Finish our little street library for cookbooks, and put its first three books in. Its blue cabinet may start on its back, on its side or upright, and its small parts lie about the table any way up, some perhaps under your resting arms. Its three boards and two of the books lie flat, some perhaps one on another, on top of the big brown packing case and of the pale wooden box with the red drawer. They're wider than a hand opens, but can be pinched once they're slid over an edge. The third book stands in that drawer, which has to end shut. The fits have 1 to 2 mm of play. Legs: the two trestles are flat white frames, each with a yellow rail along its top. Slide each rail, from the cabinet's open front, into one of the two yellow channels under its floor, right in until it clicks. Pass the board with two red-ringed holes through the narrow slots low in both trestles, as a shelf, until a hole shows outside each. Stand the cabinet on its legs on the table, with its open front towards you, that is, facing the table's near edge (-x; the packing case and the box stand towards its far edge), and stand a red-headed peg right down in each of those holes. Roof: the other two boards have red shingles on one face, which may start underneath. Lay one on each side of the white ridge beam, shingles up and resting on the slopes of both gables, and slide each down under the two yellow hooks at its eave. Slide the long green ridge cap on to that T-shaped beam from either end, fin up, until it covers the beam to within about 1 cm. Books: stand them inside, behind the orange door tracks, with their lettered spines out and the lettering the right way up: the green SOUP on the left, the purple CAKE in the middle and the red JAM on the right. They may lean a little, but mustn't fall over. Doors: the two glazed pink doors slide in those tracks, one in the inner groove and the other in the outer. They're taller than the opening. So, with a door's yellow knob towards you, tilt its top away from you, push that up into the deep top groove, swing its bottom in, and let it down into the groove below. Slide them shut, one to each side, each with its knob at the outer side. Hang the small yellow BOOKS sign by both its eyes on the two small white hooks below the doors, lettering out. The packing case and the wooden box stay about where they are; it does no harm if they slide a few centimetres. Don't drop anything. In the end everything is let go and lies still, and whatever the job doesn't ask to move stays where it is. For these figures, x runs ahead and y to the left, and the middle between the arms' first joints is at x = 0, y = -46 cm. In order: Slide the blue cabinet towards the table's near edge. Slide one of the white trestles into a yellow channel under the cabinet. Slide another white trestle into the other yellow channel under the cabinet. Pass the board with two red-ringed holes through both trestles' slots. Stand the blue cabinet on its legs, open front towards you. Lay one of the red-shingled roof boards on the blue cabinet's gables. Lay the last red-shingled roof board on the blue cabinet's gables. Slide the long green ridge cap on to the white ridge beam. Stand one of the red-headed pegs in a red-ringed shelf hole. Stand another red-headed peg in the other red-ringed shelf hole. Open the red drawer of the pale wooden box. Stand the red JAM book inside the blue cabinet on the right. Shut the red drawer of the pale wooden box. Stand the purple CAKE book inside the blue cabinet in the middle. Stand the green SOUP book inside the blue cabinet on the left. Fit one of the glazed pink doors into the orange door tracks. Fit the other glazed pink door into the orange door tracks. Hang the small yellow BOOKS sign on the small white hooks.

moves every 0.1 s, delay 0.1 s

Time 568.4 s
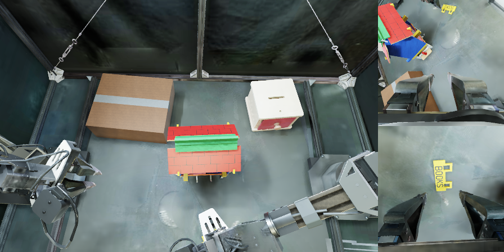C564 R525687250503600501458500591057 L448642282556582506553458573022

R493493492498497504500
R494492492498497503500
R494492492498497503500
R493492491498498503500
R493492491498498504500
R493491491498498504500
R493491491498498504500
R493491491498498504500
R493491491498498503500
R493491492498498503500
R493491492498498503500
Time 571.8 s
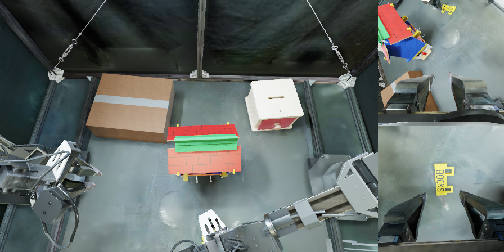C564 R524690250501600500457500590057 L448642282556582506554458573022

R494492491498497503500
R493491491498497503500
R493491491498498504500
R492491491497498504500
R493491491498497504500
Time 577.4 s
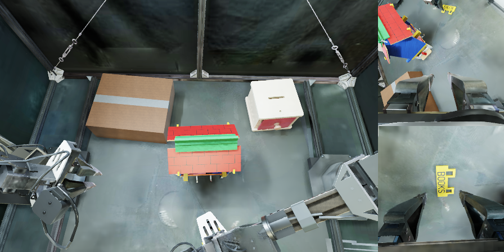C564 R523690248502600501456500590057 L448642282556582506554458573022

R490499491498498504500
R492501491498498503500
R493500491498498503500
R492499491498498504500
R492500491498498504500
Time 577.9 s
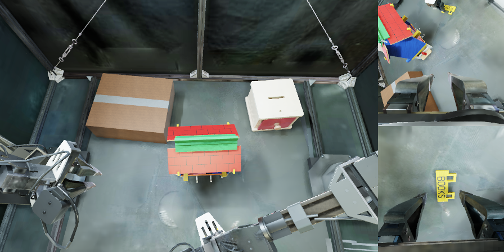C564 R523693248501600500456500590057 L448642282556582506554458573022

R493501492498498503500
R493501491498498503500
R493500491498498503500
R493500491498498504500
R493500492498498504500
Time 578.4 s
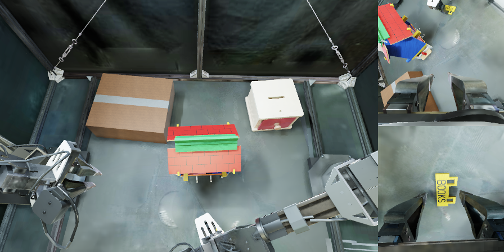C564 R522697248500600500456500590057 L448642282556582506554458573022

R492499491498498504500
R493497491498499503500
R493494491498498503500
R500500500500500500500
hold
R499498499
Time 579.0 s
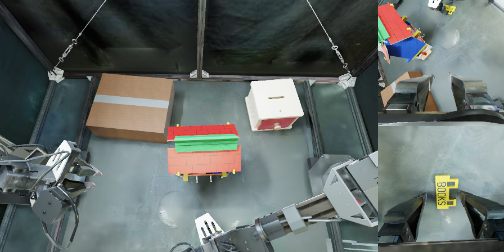C564 R522698248500600501456499590057 L448642282556582506554458573022

R498497498
R498496498
R497496497
R496495496
R496494496
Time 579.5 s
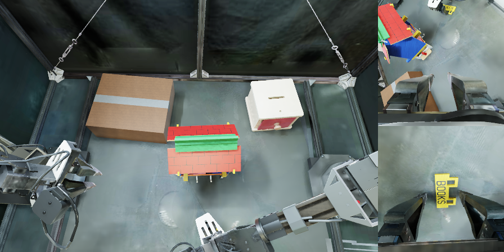C564 R523698249501600502456499590057 L448642282556582506554458573022

R495493495
R495493495
R494493495
R493493495498500502500
R493493495498499503500
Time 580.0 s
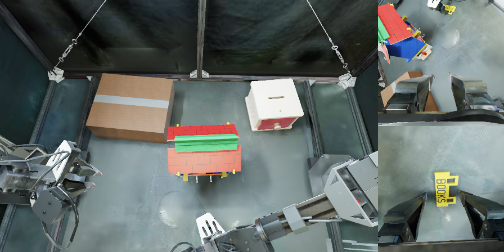C564 R524698249502600502456499590057 L448642282556582506554458573022

R493494495498499503500
R493494495498499503500
R493494495498500503500
R493494495498500503500
R493494495498499503500
R493493495498499503500
R493493495498499503500
R493493495498499503460
R493493495498500503460
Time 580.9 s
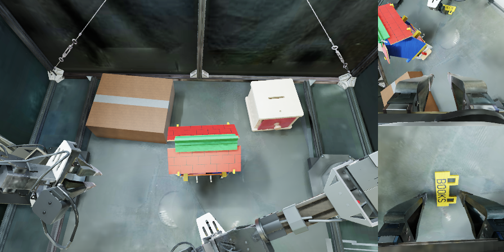C564 R524698249502600502456499590044 L448642282556582506554458573022

R494493495498500502460
R494493495499499502476
R494493496499499502479
R493493495498499503479
R492493495498499503479
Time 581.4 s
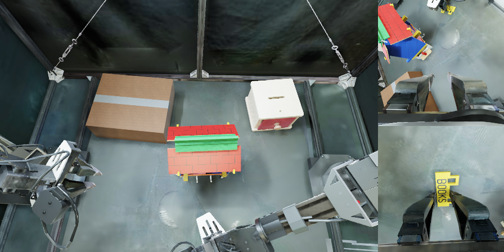C564 R524698249503600502457500590022 L448642282556582506554458573022

R493494495498499503490
R493495496498499503490
R493496496498499503490
R493498496
R500500500500500500490
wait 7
R499487500
R499474501501500501490
R495467510508504504490
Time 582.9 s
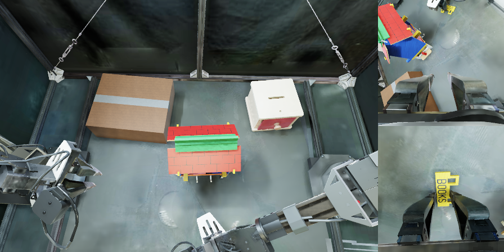C564 R526697250505600503457499590022 L448642282556582506554458573022

R488464518514506508490
R482466526521508512490
R480469531525510514490
R479471533528510514490
R479473534529510514490
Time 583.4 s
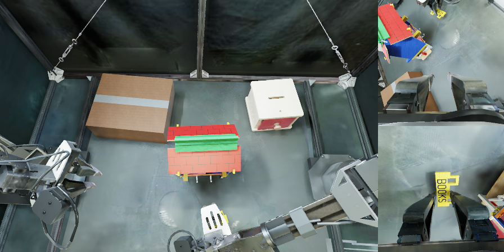C564 R523688264499593536474465590022 L448642282556582506554458573022

R480477529527509513490
R480478524525508512490
R481479517520506511490
R483480512517505510490
R487484508511503508490
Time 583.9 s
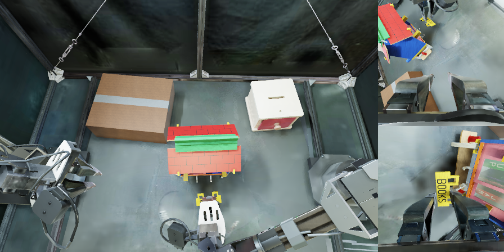C564 R519683276497575566491434574022 L448642282556582506554458573022

R490488505507502506490
R493492504503501504490
R495494505502501502490
R495494503
R494494502
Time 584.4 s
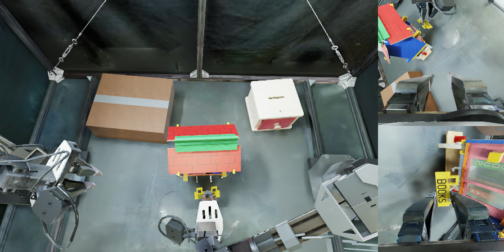C564 R518681280497568574495426567022 L448642282556582506554458573022

R494494500
R494494500499500503490
R494494499499500503490
R494494499499500503490
R494494499
R494494499499500503490
R494494499499500503490
R494494499499500503490
R494494499
R494494499499500503490
R495494499
R495494499
R496495499
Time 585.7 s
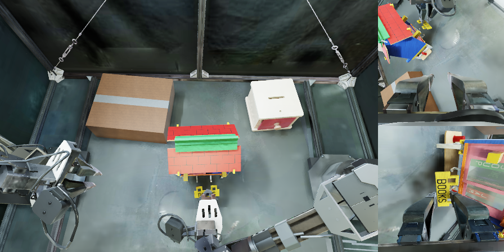C564 R518681281497567574495426567022 L448642282556582506554458573022

R497495499
R497495499
R497495499
R497495499
R497495499
R497496499
R497495499
R497496499
R497496499
R497496499
R496498502
R496500505501501502490
R496502506
R497504507
R497505506501501500490
R498507507501502499490
